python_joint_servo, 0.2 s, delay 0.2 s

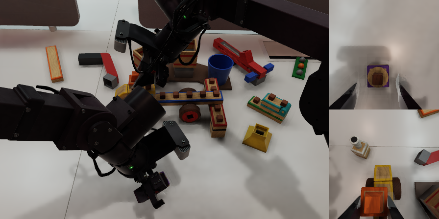R joints 37 134 130 -61 -26 -47, 388 86 127, -1 58 -81, 100 0 -1, 31. L joints -48 87 46 -25 5 17, 200 53 34, 16 -36 -92, -91 -42 0, 51. Camera -74 40 533, 68 -2 -74, 0 -100 2
right.servo_j([0.653, 2.333, 2.268, -1.073, -0.454, -0.826])
right.gripper.move(0.031)
left.servo_j([-0.835, 1.512, 0.798, -0.445, 0.084, 0.290])
left.gripper.move(0.051)

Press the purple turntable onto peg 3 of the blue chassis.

right.servo_j([0.649, 2.371, 2.329, -1.106, -0.464, -0.849])
right.gripper.move(0.000)
left.servo_j([-0.841, 1.567, 0.786, -0.367, 0.080, 0.284])
left.gripper.move(0.052)
